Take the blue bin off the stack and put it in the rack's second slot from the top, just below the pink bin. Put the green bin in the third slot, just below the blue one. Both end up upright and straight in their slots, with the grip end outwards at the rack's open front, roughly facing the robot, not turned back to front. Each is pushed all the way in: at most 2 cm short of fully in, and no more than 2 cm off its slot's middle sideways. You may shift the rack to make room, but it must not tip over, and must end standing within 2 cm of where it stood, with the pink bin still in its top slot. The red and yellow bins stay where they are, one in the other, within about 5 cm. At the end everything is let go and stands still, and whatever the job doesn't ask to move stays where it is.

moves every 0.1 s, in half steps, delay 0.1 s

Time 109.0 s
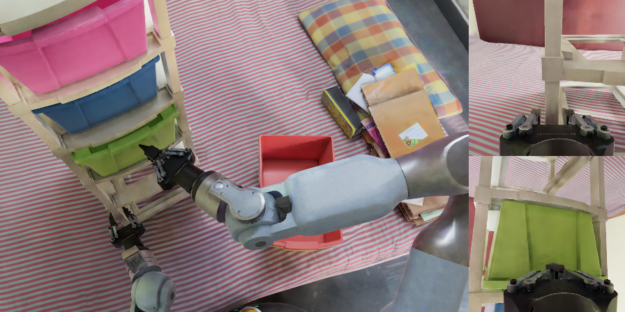C566 R453689342423527558440500420000e597648317 L417780335450535579585501553033e443756186

R492504508
R491504510
R494504509
R494504509498500500500
R493506511
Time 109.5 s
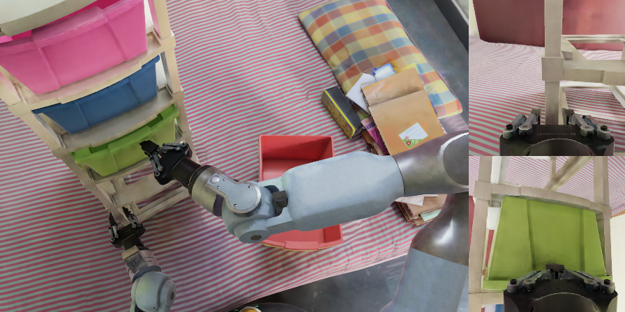C566 R451689345423527558440500420000e596648318 L417780335450535579585501553033e443756186

R494506509
R494504509
R491504510
R493504511
R493504511
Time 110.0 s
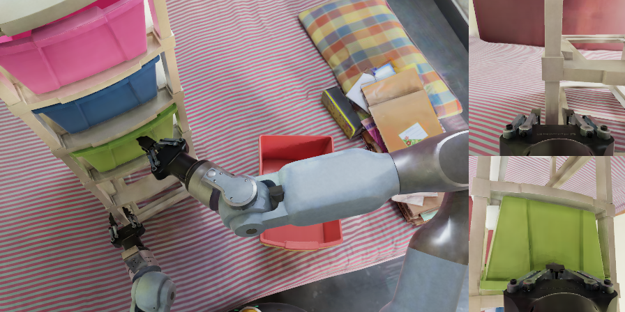C566 R450689347423527557440499420000e595649318 L417780335450535579585501553033e443756186

R493506511
R494506509
R494506509
R493504511
R495504511
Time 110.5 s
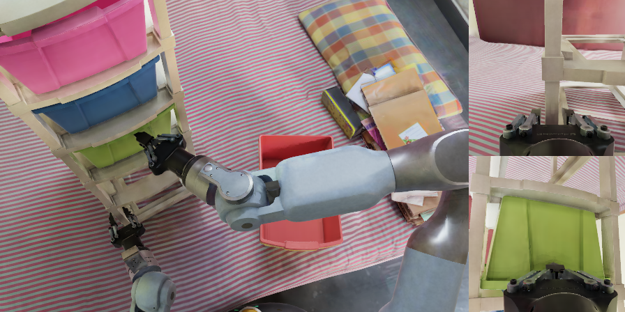C566 R448689350423527557440499420000e594649319 L417780335450535579585501553033e443756186

R497504505
R498506500
R500500500
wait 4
R510502494
R520502486
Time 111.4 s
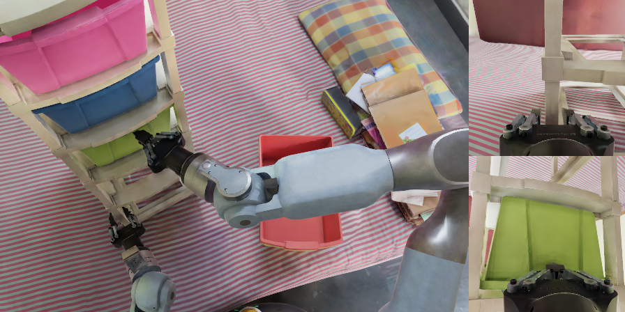C566 R448689350423528557440499420000e595649318 L417780335450535579585501553033e443756186

R542506473
R556510464
R545510468498500500500
R547520477499502498514
R559528486497504497506
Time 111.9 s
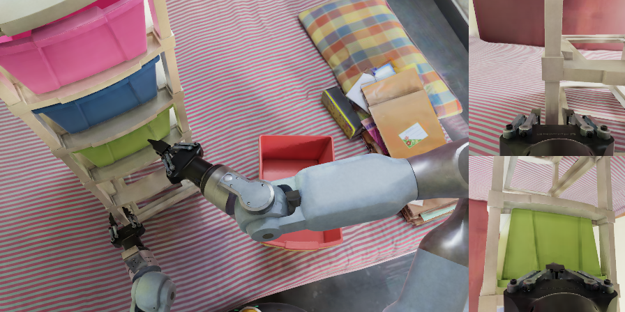C566 R459691345424528558439499421002e604650315 L417780335450535579585501553033e443756186

R554528489497504497500
R543538494497506497507
R542554498495508495510
R545566501493508494508
R529544499495504497500
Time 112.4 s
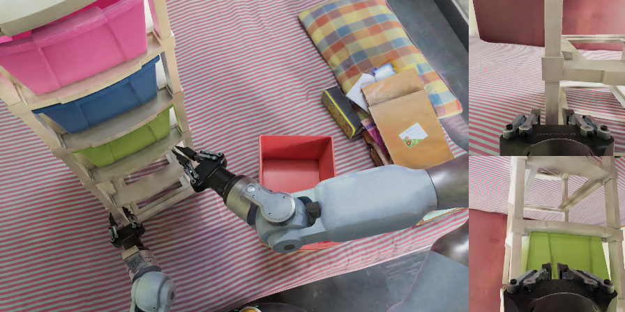C566 R472701345428533562434499425012e611653313 L417780335450535579585501553033e443756186

R525548500495506495515
R527560500493508494514
R532574497491508494510
R521550497495506497500
R517552498495506495515
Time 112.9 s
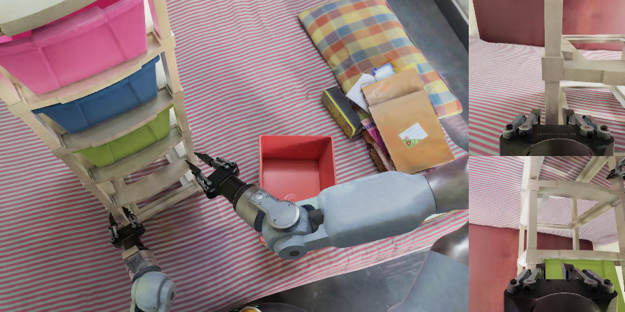C566 R478714345434538564430498429027e612657314 L417780335450535579585501553033e443756186

R515564499493508494514
R517580498491510494510
R511554499495506495500
R504554499495506495511
R501564504495508495510
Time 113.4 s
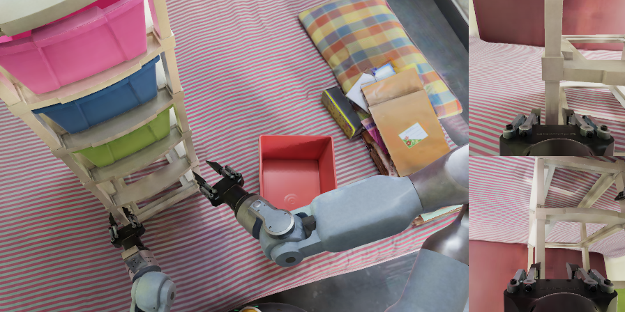C566 R482727346440544567425498434042e608661317 L417780335450535579585501553033e443756186

R502582500491508494507
R502554500495506497500
R501552504495506495500
R498564508495508495500
R500578508493510494500
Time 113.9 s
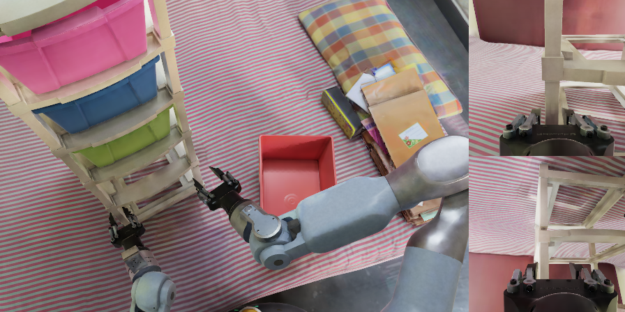C566 R481744347447549569420498440050e599668322 L417780335450535579585501553033e443756186

R501556504495506495500
R500552508497506497500
R497564514495508497500
R499580514493508494500e460532511
R499552512497506495500e471518507
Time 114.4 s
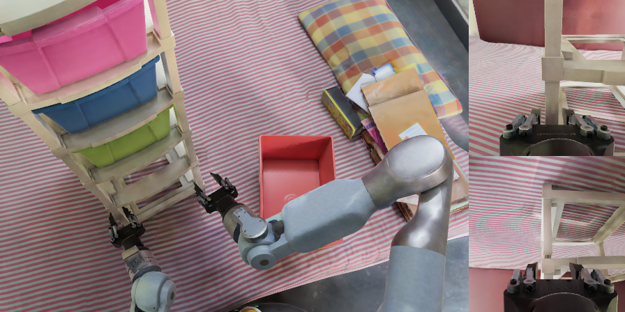C566 R481758350453554570417499444050e592675325 L417780335450535579585501553033e443756186

R496548517497504497500
R487558526497504497500
R486568534497504497500
R491542518
R489536526
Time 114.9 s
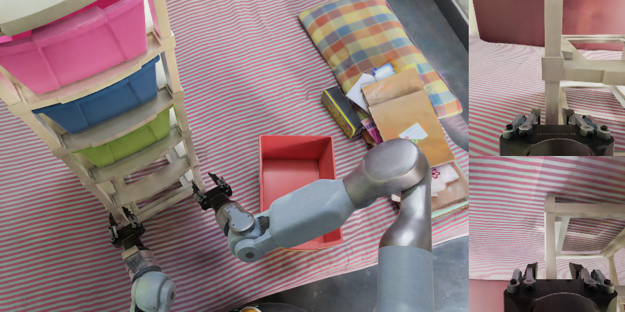C566 R478771355456557570415500447050e585682326 L417780335450535579585501553033e443756186

R477538534
R478542538500504498500
R487530526
R487522519
R487520519
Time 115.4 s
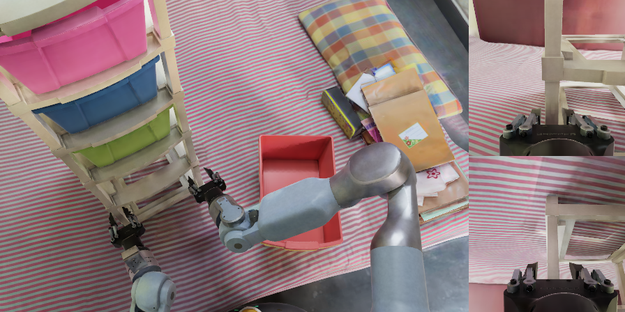C566 R474779363458557571414500449050e580687327 L417780335450535579585501553033e443756186

R487518517
R490516514e485498501
R491512510e487496501
R496506507
R496506507
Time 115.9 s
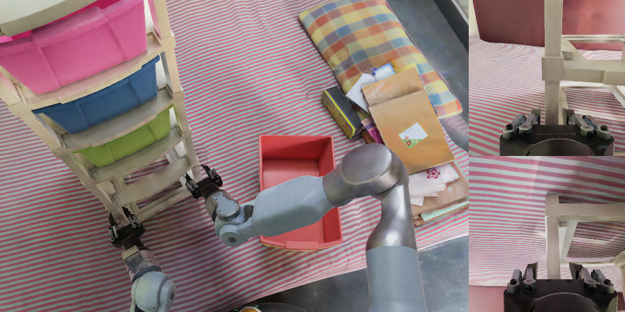C566 R472782367458557571414500449050e577688327 L417780335450535579585501553033e443756186

R494510507
R492510506
R492512506
R495508503
R499504498
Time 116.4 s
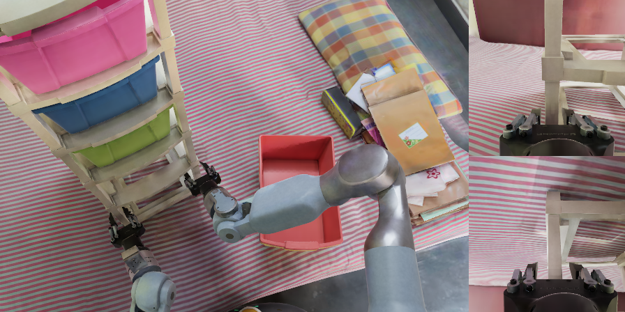C566 R471783369458557571414500449050e576689327 L417780335450535579585501553033e443756186

R499502496
R499504496
R499504496
R499502496
R499502496
R499502496
R499502496
R499502498
R499502498
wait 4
R500502498498498500460 L500500500500500500466
R500502498498500500460 L500500500500500500466
R501498502500500500460 L500500500500500500478
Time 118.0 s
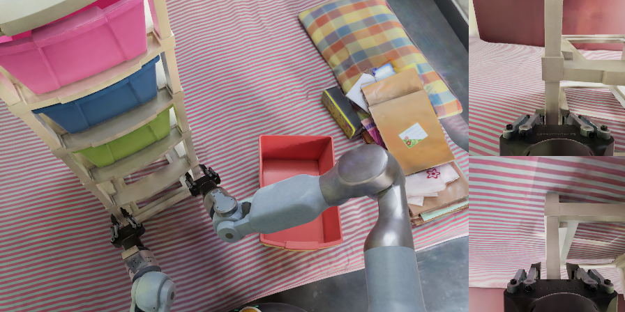C566 R470785369458558570414500448021e575689327 L417780335450535579584501554018e443756186

R500496502501500502479 L500500500500500500482
R498496501501500502482 L500500500500500500482
R498496501500500500482 L500500500500500500482
R500496502500500500482
R500494502 L500496500
R500490502 L500492500
R500486498 L500490500
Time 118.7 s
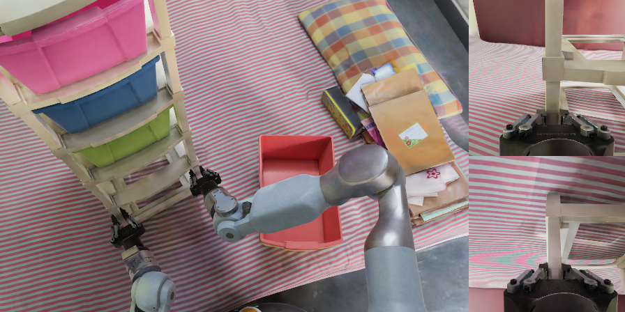C566 R471784369458558570414500448019e576689327 L417780335450535579584501553019e443756185

R501484494 L502490500500504500490
R505486487501502502490 L501492502502508500490
R509488482 L501492504502512500490
R510490476501502502490 L500494502500512500490
R509490473501502502490 L498492501500512502490
